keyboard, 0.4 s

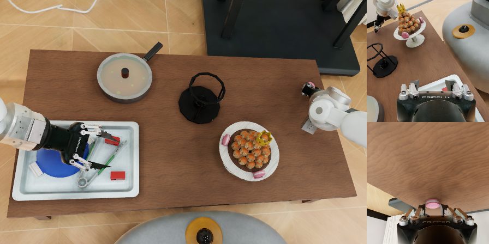R 605 835 556, 32 64 70, -91 0 42, 31. L -47 710 230, 75 67 3, -20 27 -94, 60. Camera 1068, 16 90 41, 98 -18 0

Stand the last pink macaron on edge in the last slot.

R> a7 r39 s9 k3 e1 j2 x2
